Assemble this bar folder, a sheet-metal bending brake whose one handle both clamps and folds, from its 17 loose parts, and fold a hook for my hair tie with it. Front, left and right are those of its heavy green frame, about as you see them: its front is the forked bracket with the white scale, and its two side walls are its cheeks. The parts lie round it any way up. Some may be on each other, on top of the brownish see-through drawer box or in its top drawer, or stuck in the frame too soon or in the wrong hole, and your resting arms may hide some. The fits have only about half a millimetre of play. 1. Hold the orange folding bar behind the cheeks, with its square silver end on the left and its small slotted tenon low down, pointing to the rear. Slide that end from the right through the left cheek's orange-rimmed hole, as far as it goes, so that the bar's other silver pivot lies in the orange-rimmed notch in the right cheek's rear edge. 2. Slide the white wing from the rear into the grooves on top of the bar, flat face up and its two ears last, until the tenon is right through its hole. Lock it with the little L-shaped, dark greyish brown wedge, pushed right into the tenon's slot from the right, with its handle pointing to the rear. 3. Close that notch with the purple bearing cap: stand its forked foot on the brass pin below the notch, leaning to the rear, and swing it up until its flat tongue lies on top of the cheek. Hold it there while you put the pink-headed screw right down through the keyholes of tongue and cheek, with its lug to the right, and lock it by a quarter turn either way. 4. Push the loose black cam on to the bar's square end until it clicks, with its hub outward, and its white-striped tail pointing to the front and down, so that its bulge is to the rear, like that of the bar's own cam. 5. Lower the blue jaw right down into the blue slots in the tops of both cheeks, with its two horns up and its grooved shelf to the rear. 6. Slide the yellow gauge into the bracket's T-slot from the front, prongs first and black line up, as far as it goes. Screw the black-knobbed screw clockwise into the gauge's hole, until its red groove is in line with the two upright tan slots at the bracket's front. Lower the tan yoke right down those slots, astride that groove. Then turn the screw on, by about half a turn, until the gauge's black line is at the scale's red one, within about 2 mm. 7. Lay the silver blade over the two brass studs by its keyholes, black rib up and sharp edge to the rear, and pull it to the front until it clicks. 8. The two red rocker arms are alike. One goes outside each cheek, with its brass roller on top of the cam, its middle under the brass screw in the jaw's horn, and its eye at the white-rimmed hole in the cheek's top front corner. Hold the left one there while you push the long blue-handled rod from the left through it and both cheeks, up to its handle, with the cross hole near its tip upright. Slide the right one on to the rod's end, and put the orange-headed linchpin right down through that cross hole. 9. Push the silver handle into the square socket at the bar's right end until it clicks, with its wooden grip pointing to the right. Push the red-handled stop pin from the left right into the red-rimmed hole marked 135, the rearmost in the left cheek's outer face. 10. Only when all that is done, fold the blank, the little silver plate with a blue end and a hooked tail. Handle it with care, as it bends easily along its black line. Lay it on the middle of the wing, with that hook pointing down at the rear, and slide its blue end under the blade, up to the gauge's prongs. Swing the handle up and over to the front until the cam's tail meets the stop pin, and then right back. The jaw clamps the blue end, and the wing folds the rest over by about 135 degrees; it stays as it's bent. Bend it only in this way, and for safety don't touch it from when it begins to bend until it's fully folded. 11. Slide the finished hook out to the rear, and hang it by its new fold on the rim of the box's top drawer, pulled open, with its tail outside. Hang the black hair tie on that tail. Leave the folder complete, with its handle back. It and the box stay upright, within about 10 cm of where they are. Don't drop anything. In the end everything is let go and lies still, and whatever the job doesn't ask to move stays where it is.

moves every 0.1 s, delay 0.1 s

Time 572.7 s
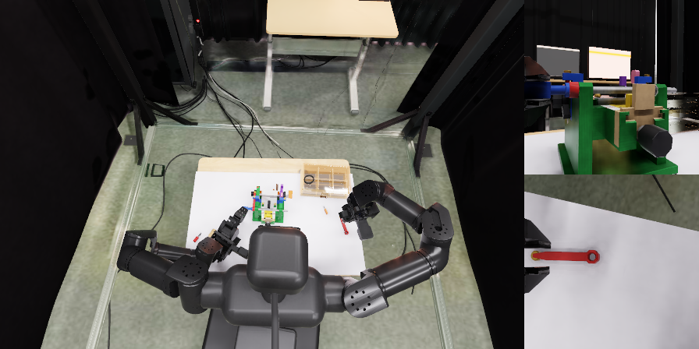C563 R599819353500600501403500477016e633719304 L485805364555500583500600500018e391754303

R501500498
hold
hold
hold
R500511500501500500513
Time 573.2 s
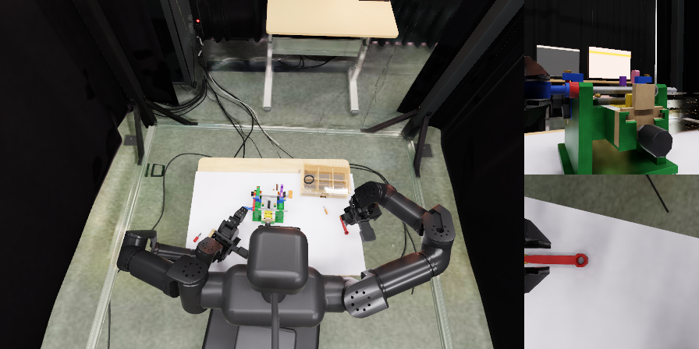C563 R600819351500600499403499478016e634720303 L485805364555500583500600500018e391754303

R499523499501500500513
R499528496499500500509
R499526496
R501520498
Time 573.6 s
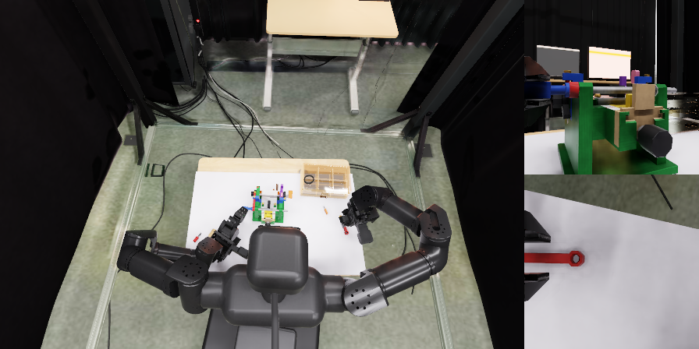C563 R600826352499600501402499478028e634721304 L485805364555500583500600500018e391754303

R501516498
R500511499
R500507499
R500504499
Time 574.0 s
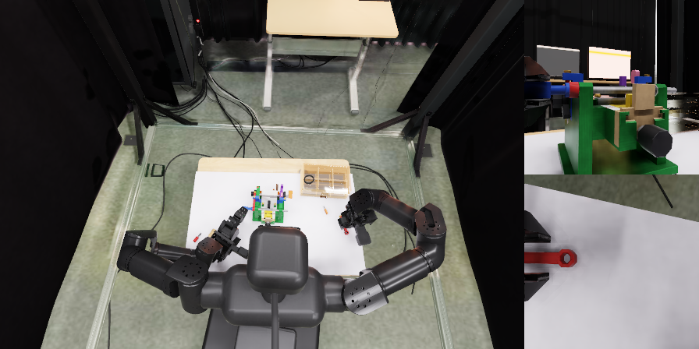C563 R600832351499600500402499478028e633723305 L485805364555500583500600500018e391754303

R501503500
R500502500500500500472
R500501500500500500472
R500501499500499500482
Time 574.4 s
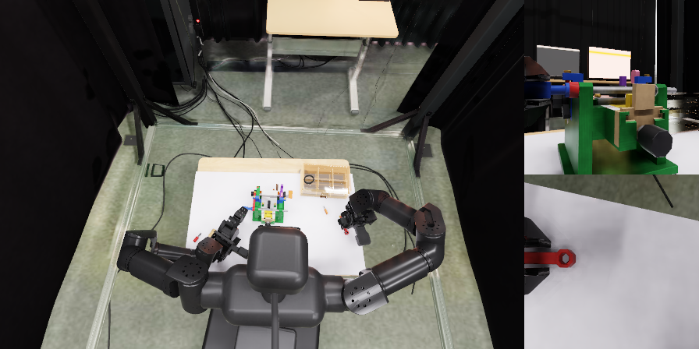C563 R600832352499600500402499478015e632723306 L485805364555500583500600500018e391754303

R500501499499499500489
R500501499499500500489
R500501499500500500489
R500496499
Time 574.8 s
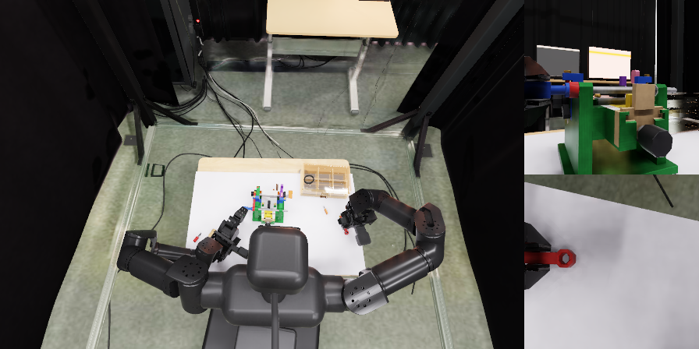C563 R600832352499600500403499478011e633723306 L485805364555500583500600500018e391754303

R501490499
R500486501
R500485502
R499490502
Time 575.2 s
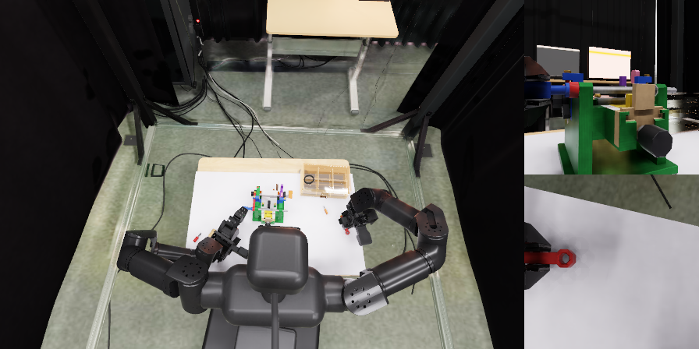C563 R600829351499600500403499478011e633722305 L485805364555500583500600500018e391754303

R500496502
hold
hold
R495499501499500502490e499501501
R483497503499501509490e499504501
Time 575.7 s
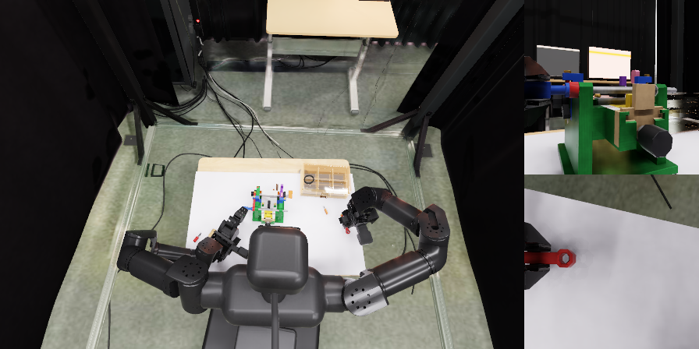C563 R600827351498600500403498478011e633722304 L485805364555500583500600500018e391754303

R467494506498502517490e500509500
R457488508497503524490e500513499
R452480510497505529490e501515498
R455472512497506531490e502516496
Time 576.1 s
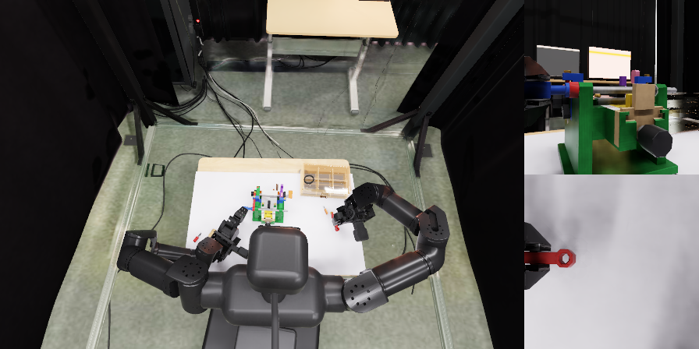C563 R585823354470595497406470481011e633725304 L485805364555500583500600500018e391754303

R461467512497505530490e502515495
R470466512498505527490e502513495
R481471510499505521490e502510495
R491482506499503512490e502507496
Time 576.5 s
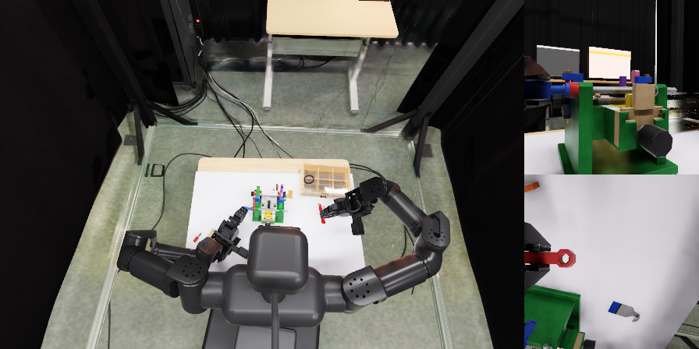C563 R570809358434575498425435488011e634730303 L485805364555500583500600500018e391754303

R497493502499501505490e501504498
hold
hold
hold
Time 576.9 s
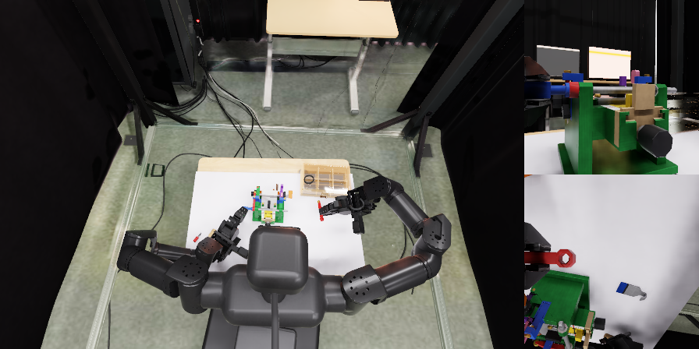C563 R568806359429570498430429490011e634732302 L485805364555500583500600500018e391754303

hold
R496501501500500502490e499502501
R488501504500501506490e497507504
R477502507499501511490e494513508
R466502509498501517490e490520513
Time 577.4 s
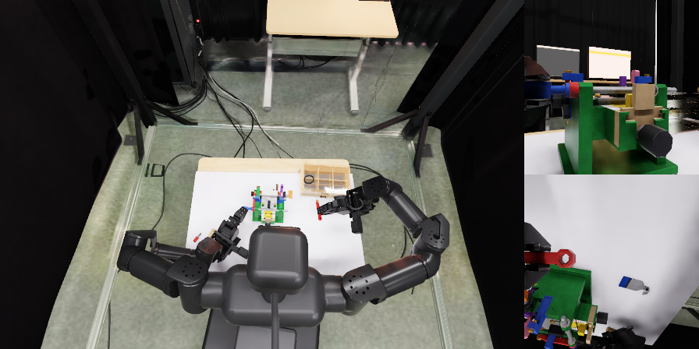C563 R564805361423564499437423490011e633735304 L485805364555500583500600500018e391754303

R460502510497501522490e486527514
R459502509497502524490e484532512
R460502508497504526490e483535508
R464501507496505526490e483536505
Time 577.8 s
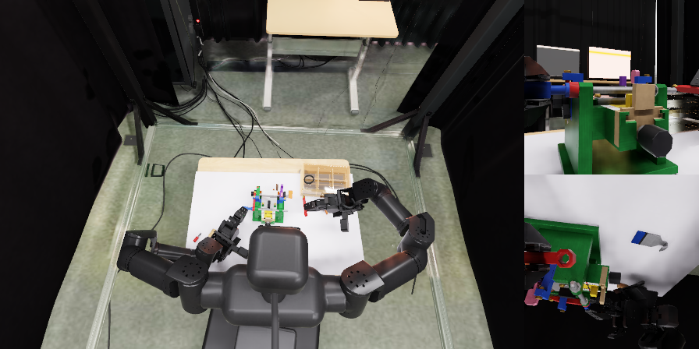C563 R547804365406533500467406493011e627746308 L485805364555500583500600500018e391754303

R471502505496505524490e483536502
R478501504497505521490e485532499
R486502502497505517490e488525497
R493502501498503510490e492515498
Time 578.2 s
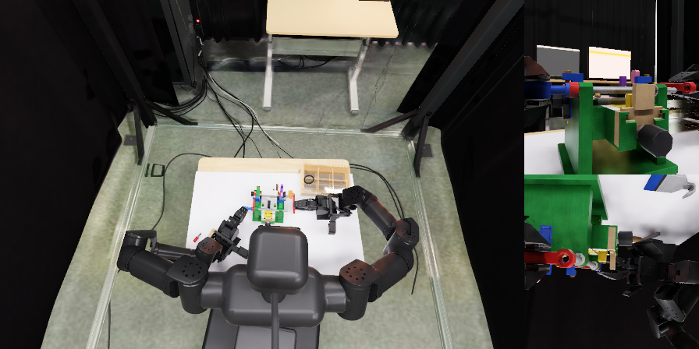C563 R538803367400506505494400498011e622756309 L485805364555500583500600500018e391754303

R497503500499501503490e497506499
hold
hold
hold
